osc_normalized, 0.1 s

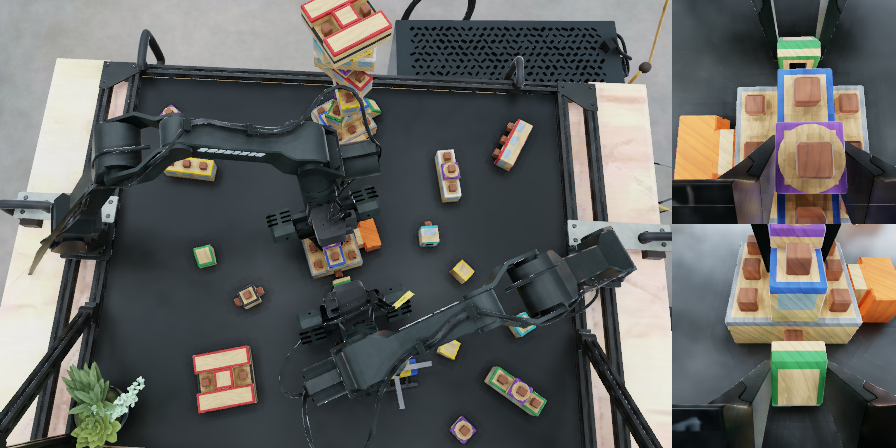R -71 -17 27, 73 26 -64, 34 -94 0, 31. L 9 12 50, -47 -17 -87, -33 94 0, 31. Camera -223 -13 959, 28 2 -96, 5 -100 0

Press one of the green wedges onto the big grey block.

[-0.001, 0.001, -0.007, -0.002, 0.007, 0.000, 1.00, 0.000, 0.000, 0.000, 0.000, 0.000, 0.000, 1.00]
